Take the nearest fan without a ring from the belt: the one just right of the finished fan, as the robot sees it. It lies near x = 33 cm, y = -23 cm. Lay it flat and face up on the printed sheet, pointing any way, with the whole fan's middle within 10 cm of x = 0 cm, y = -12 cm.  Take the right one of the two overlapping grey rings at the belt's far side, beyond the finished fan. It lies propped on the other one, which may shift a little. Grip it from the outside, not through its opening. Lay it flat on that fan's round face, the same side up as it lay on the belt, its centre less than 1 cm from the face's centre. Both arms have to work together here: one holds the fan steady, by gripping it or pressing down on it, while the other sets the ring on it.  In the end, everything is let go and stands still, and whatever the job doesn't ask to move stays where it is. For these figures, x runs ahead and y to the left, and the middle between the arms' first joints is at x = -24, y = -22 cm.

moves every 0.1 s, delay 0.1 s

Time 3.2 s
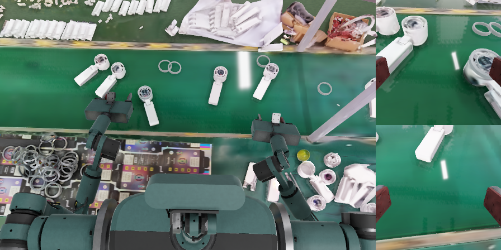C569 R576774365509566574599502486075e597769258 L434775390514553584599494487082e413771266

R487502507 L511500508499503502500
R486501508499501500500 L512499509499503502500
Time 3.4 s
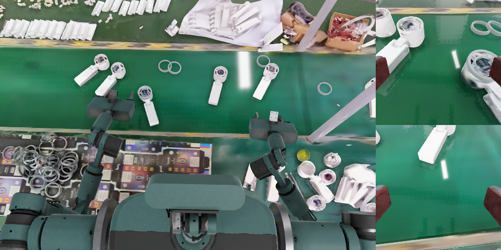C569 R574775366509567574599502486075e596769260 L436775392514554583599496485082e413771268

R486501508 L511500509499503503500
R486501508499500500500 L511500509499503503500
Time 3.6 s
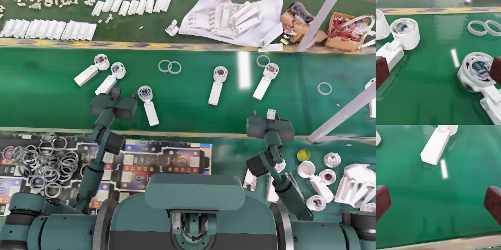C569 R572775368510567573599502485075e594769262 L438775394515555582599497484082e413770271

R487501507 L511500509499503503500
R486501508499501501500 L511499509499503503500
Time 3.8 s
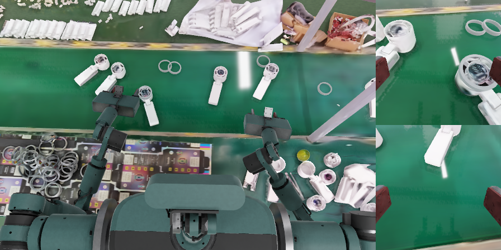C569 R570775370511568573599501484075e592768265 L440775396516556581598499482082e414770274

R487501507 L510500508499502502500
R487501507499500500493 L510500508499502502500
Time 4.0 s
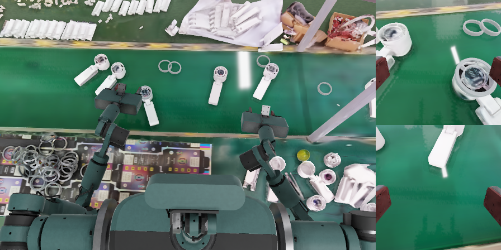C569 R568775372511568572599502483075e590768267 L443775398516557580598500480082e415769277

R487501507499500500493 L511500508499503503500
R486501507 L511499509499503503500
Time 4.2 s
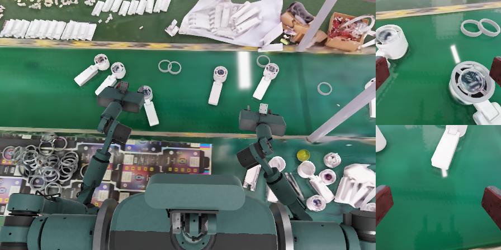C569 R567775373512569572598501482070e588767269 L445775400516559579598501479082e415768280

R486501508499500500500 L511500509499503502500
R487501508498501500500 L511500509499503502500
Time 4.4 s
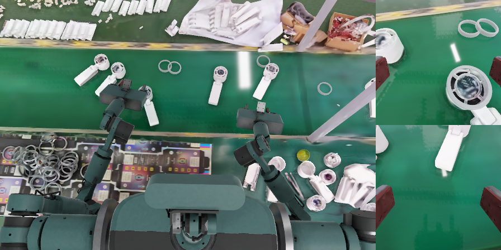C569 R565775375512569571598501482069e587767271 L447776402517560578597502477082e416767283

R486500508 L511500509499503503500
R486500507 L511500509499503503500
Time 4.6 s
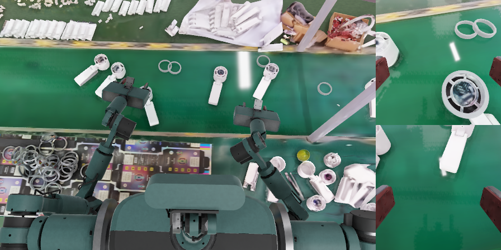C569 R562775377513570571598501481069e585766273 L449776404518561578597503475082e417766285

R487501506499500500500 L510500508499502502500
R487501507 L509500508499502502494
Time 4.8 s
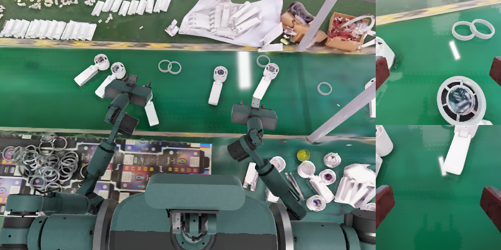C569 R561776379514570570598501480069e583765275 L452776405518562577596505474082e418765288

R486501508499500501500 L510500508499503503494
R486501507499501501500 L511500509499503503500
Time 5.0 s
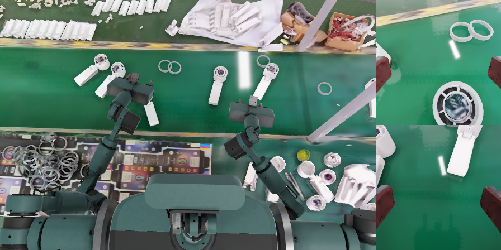C569 R559776380514570570598500479069e582764277 L454776407518563576596505472078e418764291

R486501507 L511500509499503503500
R486501508499500500500 L511500509499503503500
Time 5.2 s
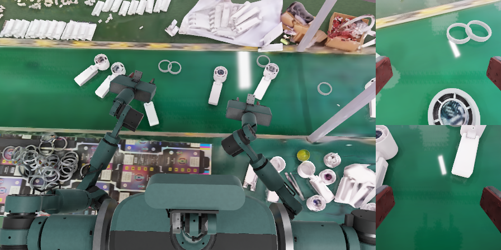C569 R557776382515571569598501478069e580763279 L456776409518564575595507471076e419763293

R487501508 L511500509499503502500
R486500507499500500500 L511500509499503502500
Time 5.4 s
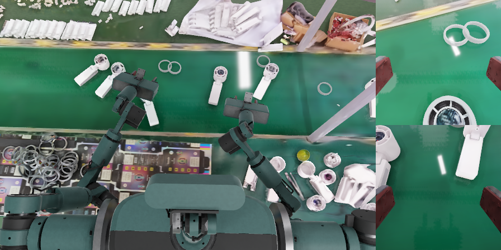C569 R555776384515571569597500478069e578762281 L458776411519565574595508469076e420761296

R487501506 L509500508499503503500
R487501507499501500493 L509501508499503503500
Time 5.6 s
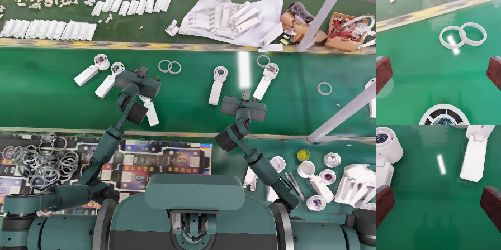C569 R553776386516571568597500477069e577761283 L460776413519566572594509467076e421760299

R487502507499501500493 L510502509499503503500
R486501507499501500500 L510503509499504503500
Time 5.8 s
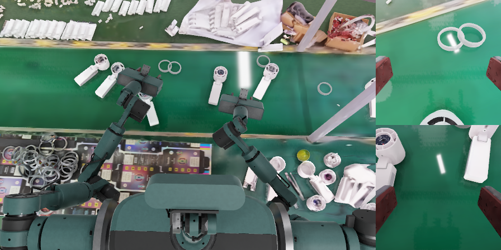C569 R551776387517572567597500476064e575759285 L462777414519567571593510465076e421758301

R486501507 L510502509499504504500
R486501507499500500500 L509502508498503504500
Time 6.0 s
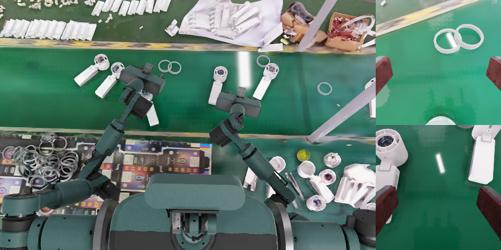C569 R549777389518572567597500474063e574758287 L465777416520569570592512462076e422756304

R487502507 L510503508499503502500
R486502507 L510505509
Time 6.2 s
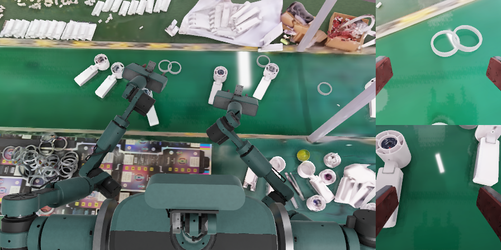C569 R547777391519573566596499474063e572756289 L467778418520570569591513460076e423754306

R486502507499500500500 L509506508500501501500
R487501507 L508505508
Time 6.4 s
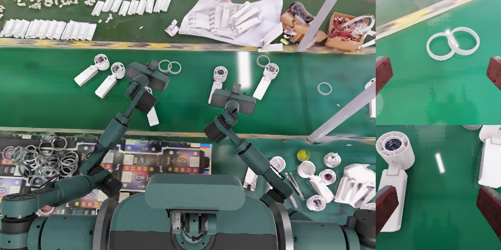C569 R546777393519573566596499473063e571755290 L469779420521570568590513459076e424753308

R487501506 L508505507500501502500
R488503505 L507506506500502502500
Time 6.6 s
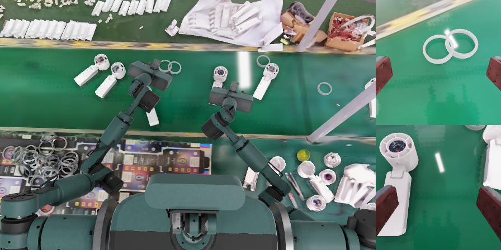C569 R544777394519573565596499473063e570753292 L471780421521571568590513459076e425751309

R488503505 L507506506
R489502505499500500500 L506506506500501502500
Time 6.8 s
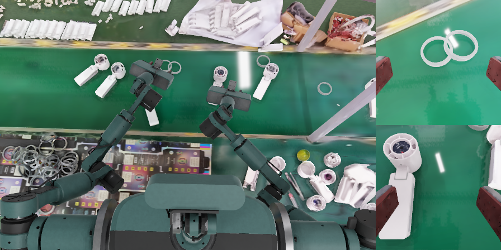C569 R542778396519573565596499473063e569752293 L473781423521571567590514458076e426750311

R490502504 L505505505
R490501504 L504504505500501501500
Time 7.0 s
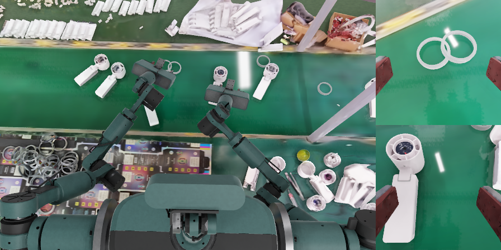C569 R541778397520573565596499472063e568751294 L474782424520571567589514458076e427749312

R491502503 L504505504
R493501501 L503503503
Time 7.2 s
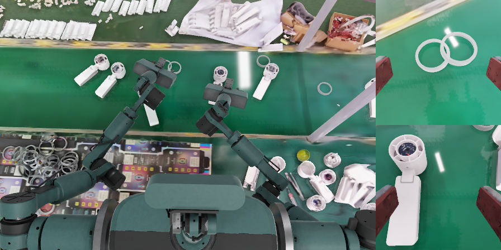C569 R540779398520573565596499472063e567750295 L475783425520572567589515457076e427748313

R493502501 L502503502500501501500
R492502502 L502504502
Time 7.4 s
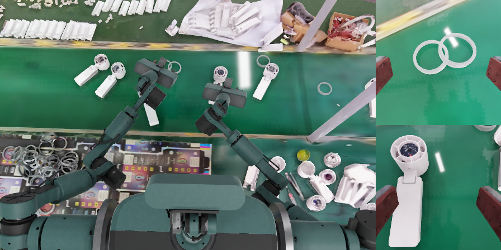C569 R539779399520573565596499472063e567749296 L476784425520572567589515457076e428747313

R492502502 L502504502500501502500
R493501501 L502504502
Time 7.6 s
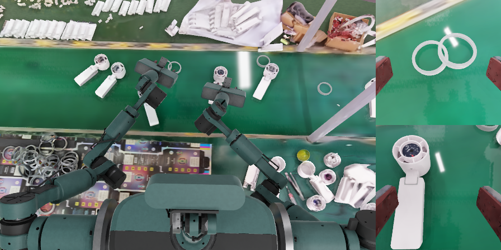C569 R538779399520573565596499472063e566749296 L476784426520572566589515457076e428746314

R493501501500500501500 L502503502
R493501501 L502503502
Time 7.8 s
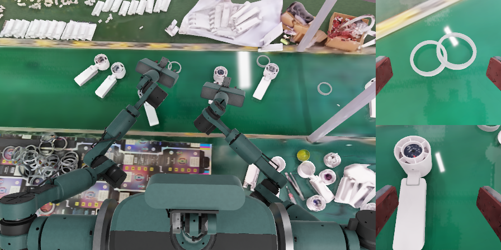C569 R538779400520573565596499472063e566748297 L477785426520572566589515456076e428746314

R494501500 L501503502500502501500
R494502500 L501503502
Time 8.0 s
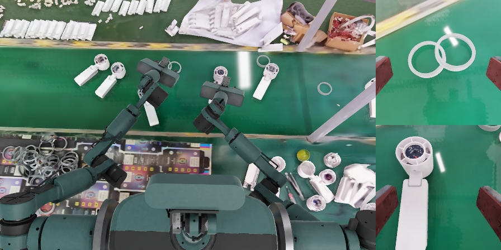C569 R537779400520573565596499471063e565748297 L478785427520572566588515456076e429745315

R493502500 L501502502
R493501501499500500500 L501503501
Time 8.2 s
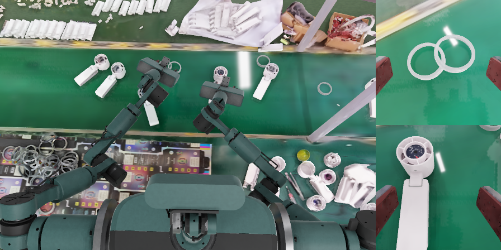C569 R537780401520573565596499471063e565747298 L478786427521573566588516455076e429745315

R494501501 L501503501
R494501501 L501503502
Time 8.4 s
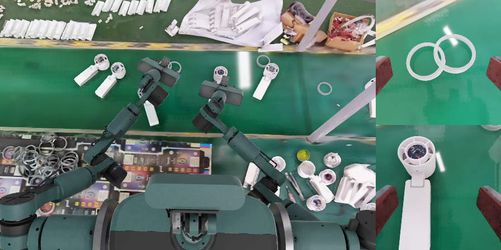C569 R536780401520574564596499471063e565747298 L478786427521573565588515455076e429744316

R494502500 L501503502
R494502500 L501502502
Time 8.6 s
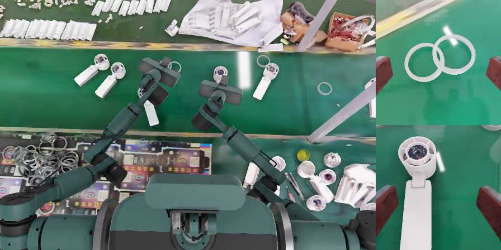C569 R536780402520574564596499471063e564746299 L479787428521573565588515455076e429744316

R494501500 L501503501500501501500
R494501500 L500502501
